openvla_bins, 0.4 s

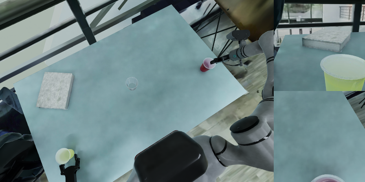R 461 -172 854, -19 5 98, 97 -14 19, 23. L -354 362 754, -34 -75 57, 93 -35 10, 64. Camera 855, 0 -28 -96

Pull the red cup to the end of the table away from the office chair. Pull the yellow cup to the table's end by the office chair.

130 123 97 128 128 128 97 136 146 110 128 128 128 255
